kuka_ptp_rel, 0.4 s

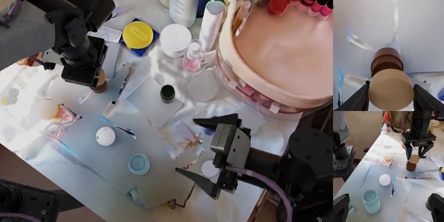R joints 30 61 27 10 -51 -19, 190 -53 201, 12 96 -27, 99 -13 -2, 85. L joints -19 107 76 -59 0 -110, 322 199 72, 1 0 -100, 100 2 1, 44. Camera 112 -25 704, 25 6 -97, 23 -97 0

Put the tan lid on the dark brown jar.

R: GRIP(86.7)
L: PTP_REL {A1 0.08, A2 -1.38, A3 -1.90, A4 1.12, A5 0.09, A6 -0.20}
L: GRIP(0.0)
